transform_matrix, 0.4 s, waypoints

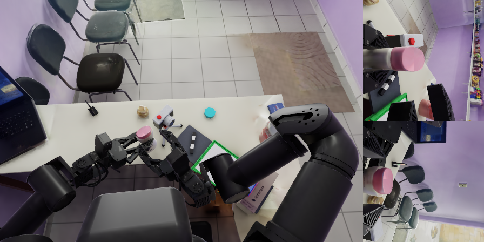R 357 22 243, 77 58 -26, 61 -80 0, 75. L 393 41 160, 56 -74 -37, -80 -60 0, 30. Camera 81 -72 919, 45 -2 -89, -4 -100 0
right matrix: 0.209 0.606 0.768 0.357 0.162 -0.796 0.583 0.022 0.964 0.003 -0.265 0.243; gripper: 0.075
left matrix: 0.226 -0.800 0.556 0.393 -0.299 -0.600 -0.742 0.041 0.927 0.002 -0.375 0.160; gripper: 0.030

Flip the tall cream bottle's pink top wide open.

right matrix: 0.212 0.599 0.772 0.389 0.161 -0.801 0.577 0.048 0.964 0.002 -0.266 0.232; gripper: 0.076
left matrix: 0.227 -0.799 0.557 0.393 -0.300 -0.601 -0.741 0.042 0.927 0.001 -0.376 0.160; gripper: 0.000
